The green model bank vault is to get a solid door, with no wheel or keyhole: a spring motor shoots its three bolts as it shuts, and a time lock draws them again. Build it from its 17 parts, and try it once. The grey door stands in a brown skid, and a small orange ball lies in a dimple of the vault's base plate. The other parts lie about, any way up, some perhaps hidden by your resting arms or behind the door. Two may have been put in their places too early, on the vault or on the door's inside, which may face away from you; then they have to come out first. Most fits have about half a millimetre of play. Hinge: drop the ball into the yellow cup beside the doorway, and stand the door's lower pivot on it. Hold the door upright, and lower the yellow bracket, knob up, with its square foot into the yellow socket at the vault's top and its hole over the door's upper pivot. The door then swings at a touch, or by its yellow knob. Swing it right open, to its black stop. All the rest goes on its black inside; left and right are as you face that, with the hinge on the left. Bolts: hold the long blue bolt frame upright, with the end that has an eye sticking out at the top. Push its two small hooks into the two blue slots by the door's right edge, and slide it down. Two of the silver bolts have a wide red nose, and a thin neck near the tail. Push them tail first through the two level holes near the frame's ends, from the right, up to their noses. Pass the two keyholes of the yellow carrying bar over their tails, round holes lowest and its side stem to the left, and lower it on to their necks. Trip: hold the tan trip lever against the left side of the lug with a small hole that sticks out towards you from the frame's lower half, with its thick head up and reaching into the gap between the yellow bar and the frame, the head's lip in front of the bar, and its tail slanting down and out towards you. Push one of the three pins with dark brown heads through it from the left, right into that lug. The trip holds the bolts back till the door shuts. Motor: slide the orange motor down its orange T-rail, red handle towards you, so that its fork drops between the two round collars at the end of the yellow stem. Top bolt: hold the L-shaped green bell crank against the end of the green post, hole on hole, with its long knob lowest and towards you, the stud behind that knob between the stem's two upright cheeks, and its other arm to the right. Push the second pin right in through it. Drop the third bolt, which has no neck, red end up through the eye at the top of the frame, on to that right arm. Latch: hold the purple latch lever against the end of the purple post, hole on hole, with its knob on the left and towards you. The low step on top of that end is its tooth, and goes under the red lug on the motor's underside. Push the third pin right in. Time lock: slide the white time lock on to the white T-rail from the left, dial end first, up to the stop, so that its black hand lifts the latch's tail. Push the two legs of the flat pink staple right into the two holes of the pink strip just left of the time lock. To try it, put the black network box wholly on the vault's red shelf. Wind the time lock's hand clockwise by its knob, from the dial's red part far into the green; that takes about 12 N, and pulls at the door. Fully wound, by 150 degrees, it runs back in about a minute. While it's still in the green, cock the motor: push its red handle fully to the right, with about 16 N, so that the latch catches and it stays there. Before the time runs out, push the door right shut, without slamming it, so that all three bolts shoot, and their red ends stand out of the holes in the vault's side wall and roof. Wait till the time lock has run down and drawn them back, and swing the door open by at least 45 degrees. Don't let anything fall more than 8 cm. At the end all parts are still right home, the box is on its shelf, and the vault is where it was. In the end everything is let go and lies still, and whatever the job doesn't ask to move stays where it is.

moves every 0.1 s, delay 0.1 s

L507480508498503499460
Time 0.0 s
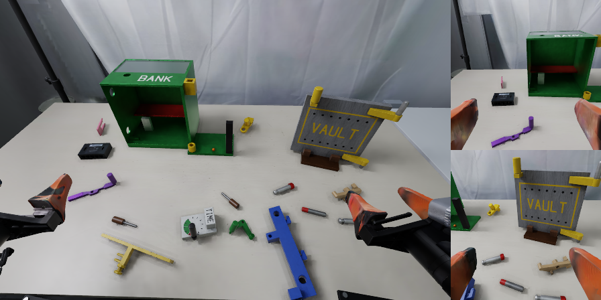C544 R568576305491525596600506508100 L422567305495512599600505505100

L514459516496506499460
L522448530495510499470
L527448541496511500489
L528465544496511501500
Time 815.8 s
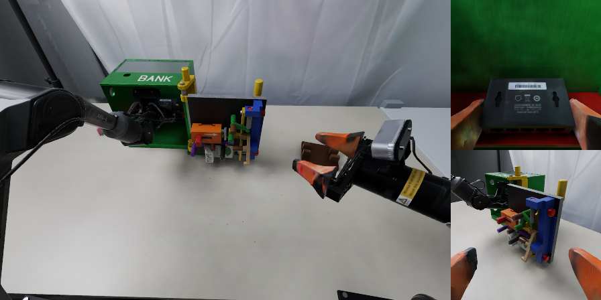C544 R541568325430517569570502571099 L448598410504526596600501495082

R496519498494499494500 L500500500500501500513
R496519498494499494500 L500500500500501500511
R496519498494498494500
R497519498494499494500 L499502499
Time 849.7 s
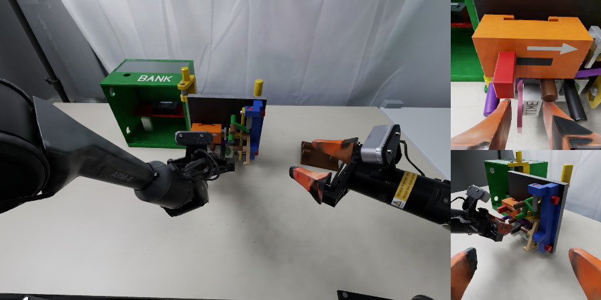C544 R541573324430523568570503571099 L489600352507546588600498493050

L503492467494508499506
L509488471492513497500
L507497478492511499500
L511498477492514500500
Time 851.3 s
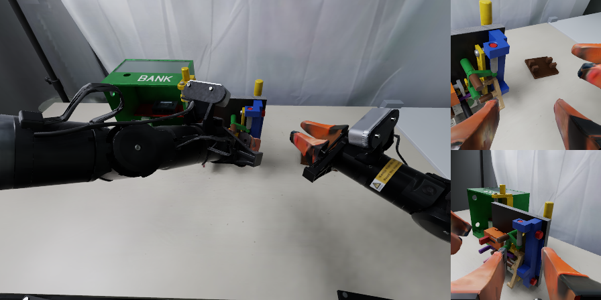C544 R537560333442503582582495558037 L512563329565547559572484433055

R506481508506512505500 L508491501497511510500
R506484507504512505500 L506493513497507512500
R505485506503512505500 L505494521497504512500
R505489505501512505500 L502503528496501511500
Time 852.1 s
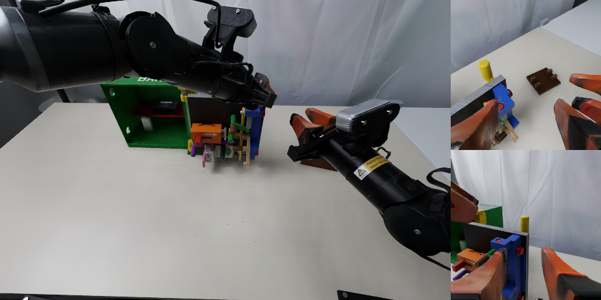C544 R538557337463499593593503537036 L517547346563552558568499427055

R494503510494509504500 L498521539495493506500
R488510511491508502500 L498524540495493505500
R481516512489508502500 L497526540495492504500
R478518512488507501500 L497526540494492503500
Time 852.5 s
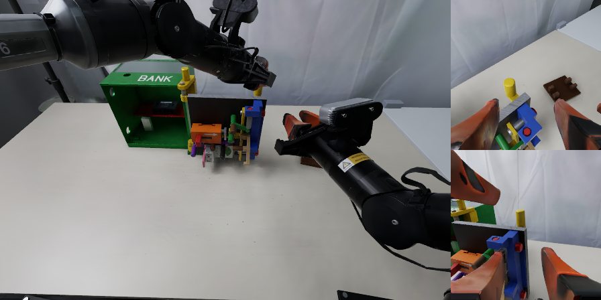C544 R534561340471508595596509528036 L517546360557552564574502432055

R475522511488507500500 L497526525494495503500
R471524510489505498500 L498525510493497503500
R468525510489504498500 L499524500493499503500
R478515507493503499500 L500524498493499502500
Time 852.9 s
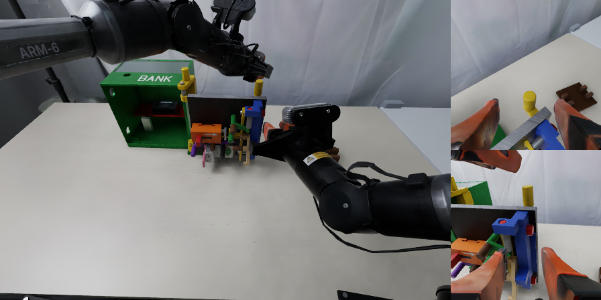C544 R525570343478522595597510520036 L516547367554552566576503436055

R478516505494503498500 L500524497493499502500
R475519505493503497500 L500524497493499502500
R470524506492503497500 L500524497494499502500
R479515505495502498500 L500524497494500503500
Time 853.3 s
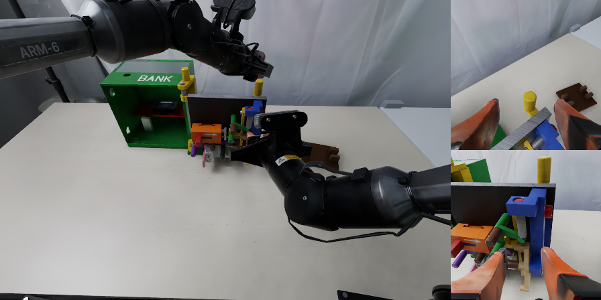C544 R517578344482531593598508516036 L516547367554552566577502436055

R479518503495501498500 L500524497494500503500
R476522503495501497500 L500524497494500502500
R473525503495502497500 L500524497494500502500
R478517502496501498500 L500524497494500502500
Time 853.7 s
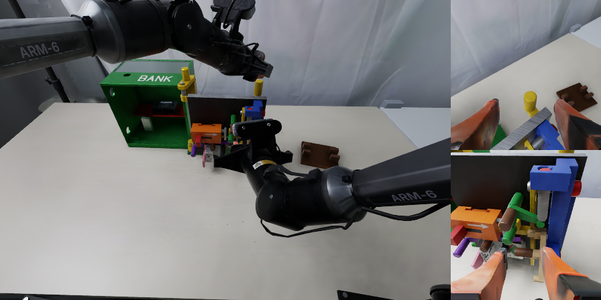C544 R510587345485538591599505514036 L516547367554552566577503436055

R483514501497501498500 L500524497494500502500
R485512501498501498500 L500524497494500502500
R486512501 L500524497494499502500
R487510501499501499500 L500523497493499502500
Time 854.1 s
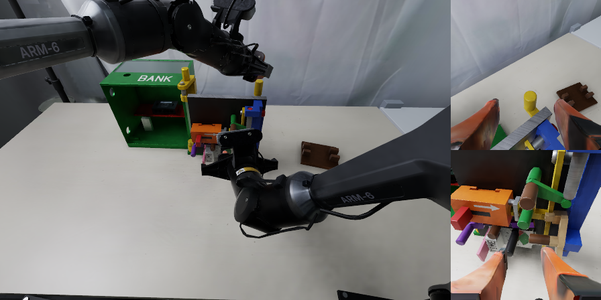C544 R506592344487542590599502513036 L516547367554552566577503436055

R489506502 L500523497494500502500
R491502503500501500500 L500524497494500502500
R493501503 L500523497494500502500
R493501502500501500500 L500524497494500502500
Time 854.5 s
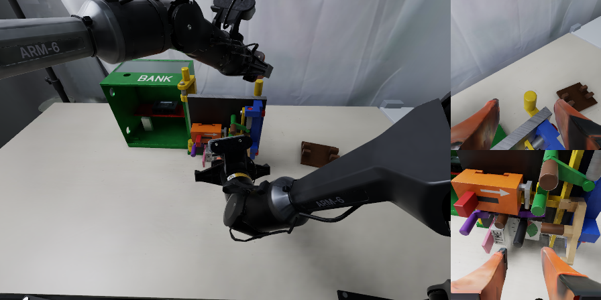C544 R503597344488544589599501513036 L516547367554552566577503436055

R493502502 L500524497494500502500
R492501502500501500500 L500523497494500502500
R494499502 L500523497494499502500
R495497502 L500523498493499502500
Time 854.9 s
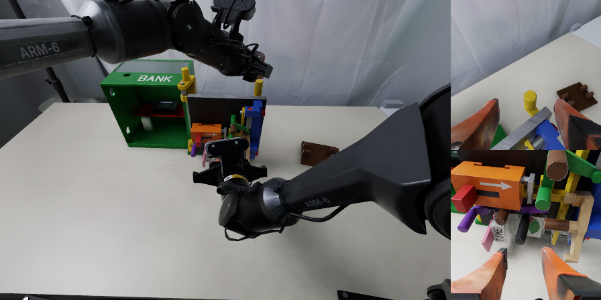C544 R502599344489546588599500512036 L516547367554552566576503436055

R497495502 L500523498494500502500
R497495502 L500523497494500502500
R497495502 L500523497494500502500
R497494502 L500524497494499502500
R497494502 L500524497494499502500
R497494502 L500524497494500502500
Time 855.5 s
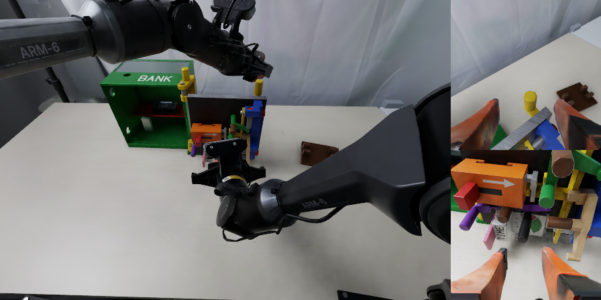C544 R501599344489546588599500512036 L516547367554552566577503436055

R497494502 L500523497494500502500
R497494502 L500523497494500502500
R497495502 L500523497494500502500
R498496501 L500523497494500502500
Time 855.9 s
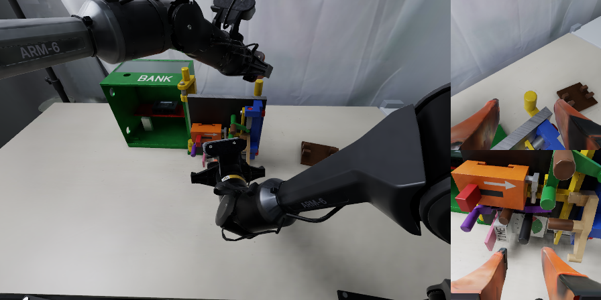C544 R501599344489546588599500512036 L516547367554552566577503436055

R499497501 L500523497494500502500
R500498501 L500523497493499502500
R500498501 L500523497493499502500
R500498501 L500521497494500502500
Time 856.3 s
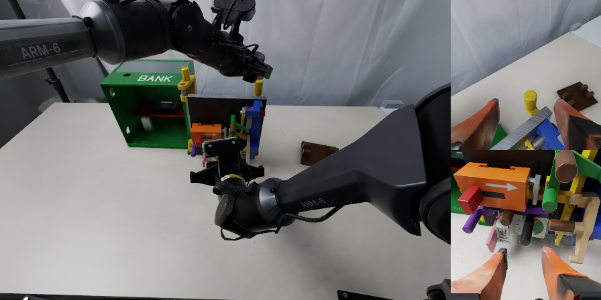C544 R500598344489545588599501512036 L516548367553553566577503436055

R500498501 L500519497495500502500
R500498501 L500519497495500502500
L500519497495500502500
L500518497495500502500
L500518497495500502500
L500518497495500502500
L500518498495500502500
L500518498495500502500
L500516498495500502500
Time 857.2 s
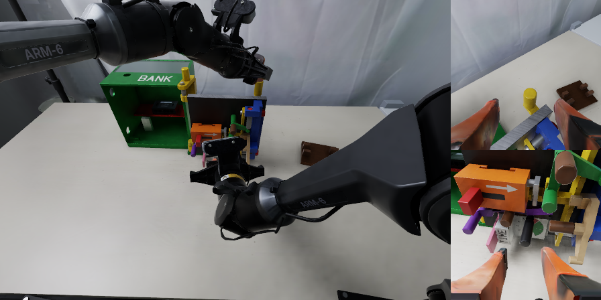C544 R500598344489545589599501512036 L516549367553554565577502436055

L499514498496500501500
L499512498497500501500
L499511498497499501500
L500510498
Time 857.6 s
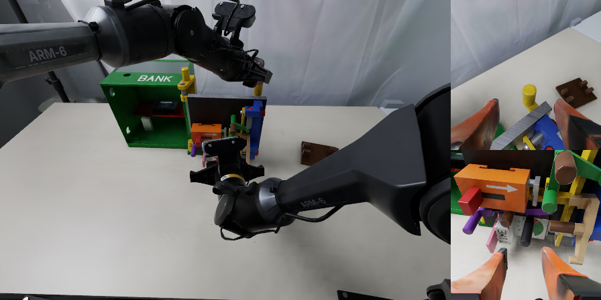C544 R500598344489545589599501512036 L516551367553555564577501436055

L500508499
L500508498
L500508498
L500508498
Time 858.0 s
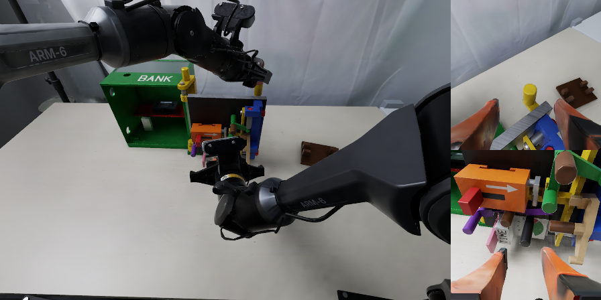C544 R500598344489545589599501512036 L516551367553555565577501436055

L500508498
L500508498
L500509498
L501507498
L501505499
L501504499
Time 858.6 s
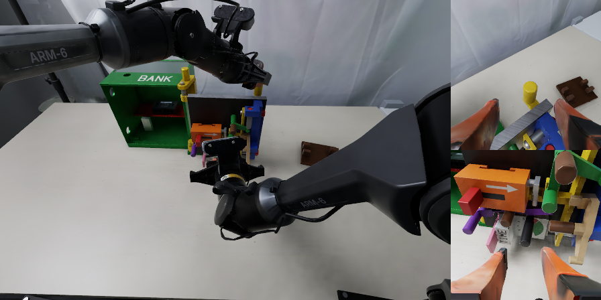C544 R500598344489545589599501512036 L516552367552556564577501436055

L501504499
R501503507 L503506501
R501506514 L504507503
R500508519 L509511507
R499512519 L514512510500501500500
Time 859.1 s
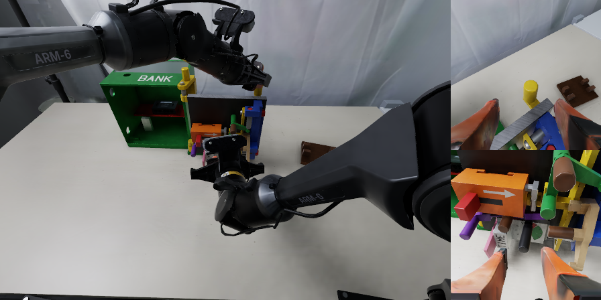C544 R501598348490544589599500511036 L516554368552557564577501437055

R497513516 L515512512
R497513513 L514511512
R498511510 L512507510
R498510507 L510504508
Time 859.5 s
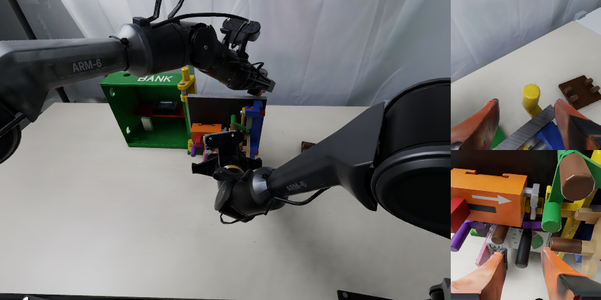C544 R500600353490544589599500512036 L519558371552558563577501436055

R499509505 L509503507
R499508504 L509502507
R499508504 L508502506
R500507503 L508502506
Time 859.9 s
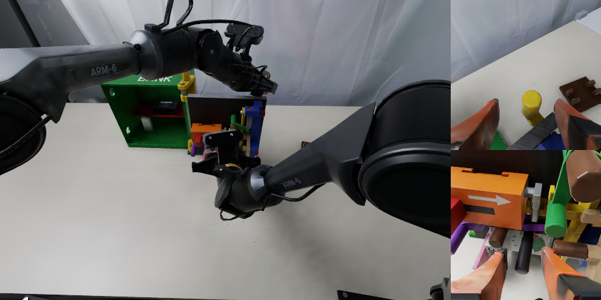C544 R500601354489544589599500512036 L521560374552558563577500436055

R500506502 L508502506
R500506501 L506501504
R500505501 L505500502
R500505501 L504499501
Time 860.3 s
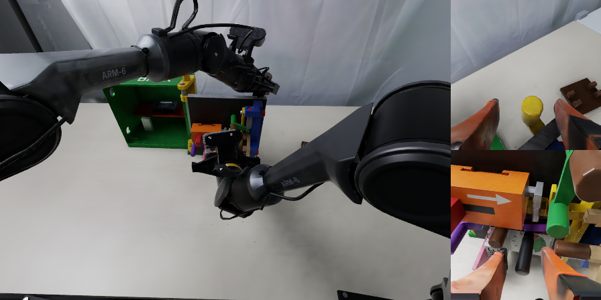C544 R500602355489544589599500512036 L523561375552558563577501436055

R500505501 L503498501
R500505501 L503498501
R500505501 L503498501
R501504500 L503497500
R501503500 L503498500
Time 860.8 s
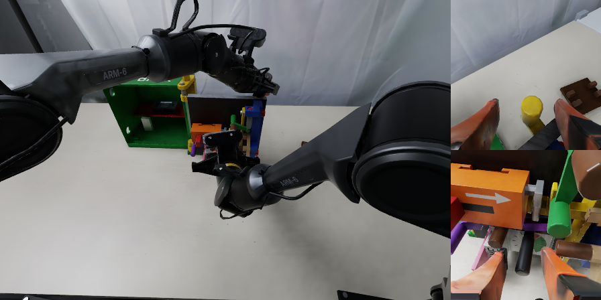C544 R500602355489545589599500512036 L523562375552558563577501436055

R501502500 L504498500
R501502499 L503498500
R501502499 L503498501
R501502499 L503498501
R501502499 L503498500
R501502499 L503498500
R501502499 L503498500
L503498501
L503498501
L503498500
R500501499500500499488 L505498501501501499485
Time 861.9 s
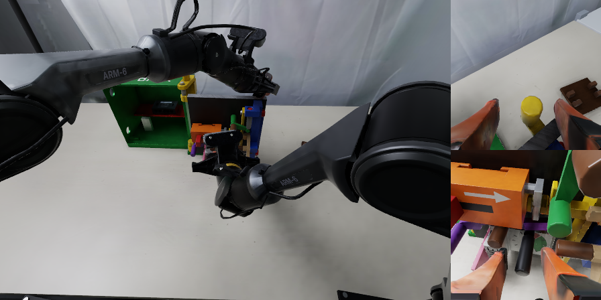C544 R500603355489545589599501512036 L523562375552558563577501436055

R500501500500500499488 L506498503500501499485
R500501500500500499469 L506499502501501499460
R500500499500500500475 L505500500500501500460
R500500500501500500485 L504501499500501500474
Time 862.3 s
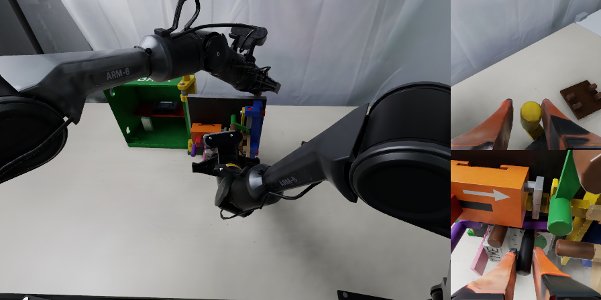C544 R500603355489545589599501512016 L524561376553557563577501436024

R500500500501500499485 L502501500500500500481
R500500499500500499485 L502501500500500500481
R500499500 L502501500500500500481
R500500500 L502501500
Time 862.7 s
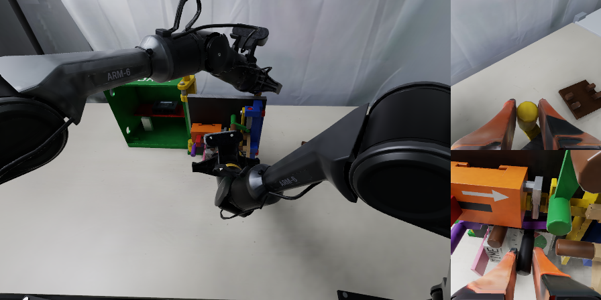C544 R500603355489545589599502511015 L524561375553557563577501436020

L502501500
hold
L502501500
L502501500
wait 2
R514505501500503498490
R528511503499507497490
R540516505499510496490
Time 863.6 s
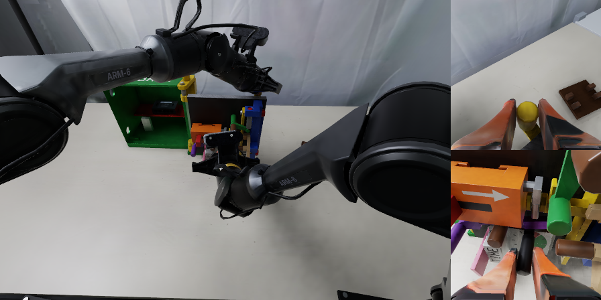C544 R500603355489545589599502511015 L524561375553557563577501436020

R546525502496511495490
R551532500493512494490
R558541497490512492490
R565550495488513490490
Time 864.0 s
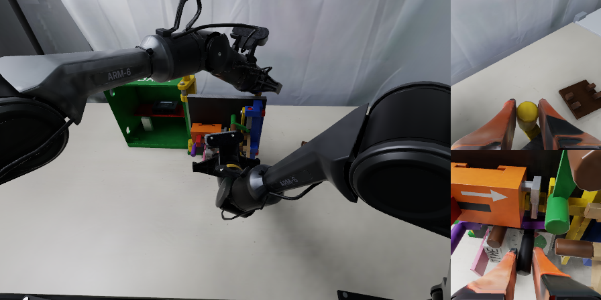C544 R500603355488544589599503511015 L524561375553557563577501436020

R563548495488513490490
R559546495488513491490
R550553489484510493490
R543559483481508494490
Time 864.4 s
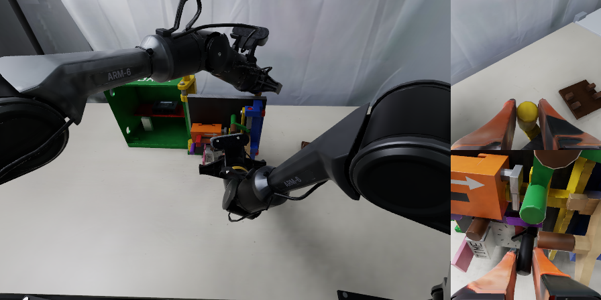C544 R504605355491545589599499510015 L524561375553557563577501436020

R539565478478506495490
R538561479480506495490
R535566474477504494490
R534563474478504494490
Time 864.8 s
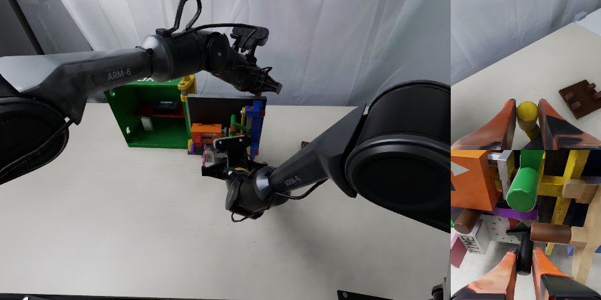C544 R506607355491548588600501510015 L524561375553557563577501436020

R535561474479505493490
R534560474480505493490
R534559475480504492490
R534559475480504492490
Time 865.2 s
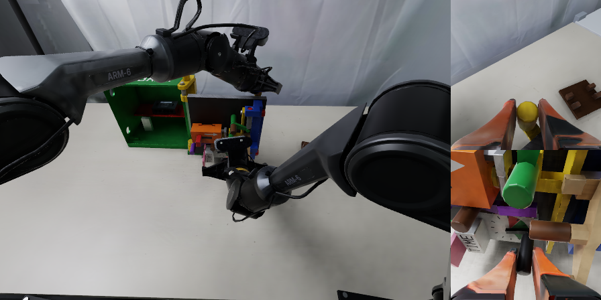C544 R506608355491548587600502510015 L524561375553557563577501436020

R534559474480504493490
R534559474480504492490
R534559474480505492490
R534559474480504492490
R534558475480504492490
R534558475480504492490
R534558474480504492490
R534558474480504492490
R500500500500500500490
hold
R504507498
R506510496497501498490
R506511496497501499490
R505524489493499498490
R505538482489497497490
R505538482489497497490
